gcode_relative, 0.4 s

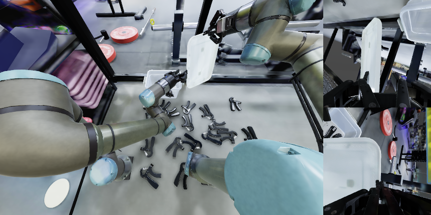R 675 -202 523, 73 43 -53, 46 26 85, 3. L 546 -88 372, 78 -61 -13, 55 78 -31, 53. Camera 78 5 763, 48 5 -88, 5 -100 -3

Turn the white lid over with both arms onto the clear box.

T1 G91 G1 X0.2 Y0.0 Z-0.8 A0.0 B0.0 C0.0 S0.0
T2 G91 G1 X19.4 Y-15.6 Z-4.1 A0.2 B-0.6 C0.6 S52.3
